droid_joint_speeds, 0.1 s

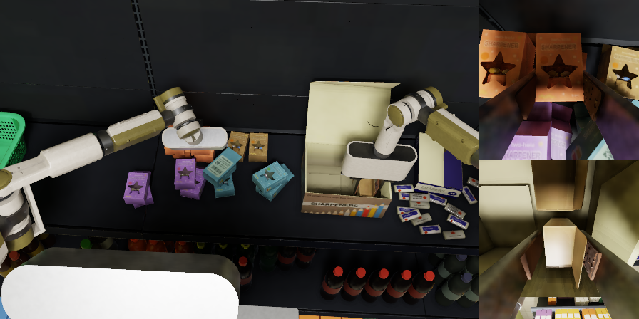R joints -15 52 -69 81 76 34, 554 -365 69, 2 0 -100, -4 -100 0, 45. L joints 19 94 -44 131 -61 117, 678 64 56, 50 3 -87, 6 -100 0, 48. Camera -61 -82 1083, 56 3 -83, 5 -100 0

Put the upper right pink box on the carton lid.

[0.00, 0.00, 0.00, 0.00, 0.00, 0.00, 0.48, 0.00, 0.00, 0.00, 0.00, 0.00, 0.00, 0.50]
